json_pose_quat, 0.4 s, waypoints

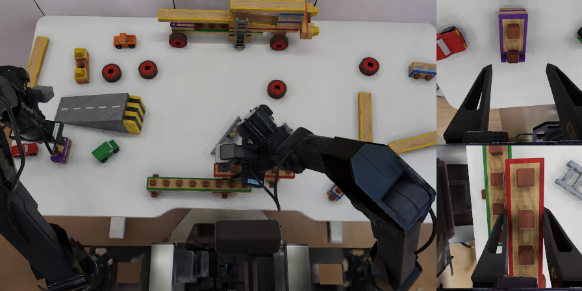R 230 -11 88, 0 49 -87, 100 -2 -1, 31. L 297 434 92, -1 0 -100, -9 -100 0, 53. Camera -1 33 954, 32 0 -95, 0 -100 0
{"right": {"position": [0.230, -0.011, 0.088], "rotation": [0.184, -0.691, -0.676, -0.178], "gripper": 0.031}, "left": {"position": [0.297, 0.434, 0.092], "rotation": [0.001, 0.999, -0.044, -0.003], "gripper": 0.053}}

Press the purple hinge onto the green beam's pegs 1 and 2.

{"right": {"position": [0.228, -0.009, 0.089], "rotation": [0.182, -0.690, -0.677, -0.181], "gripper": 0.000}, "left": {"position": [0.298, 0.435, 0.091], "rotation": [-0.002, 0.999, -0.039, 0.001]}}
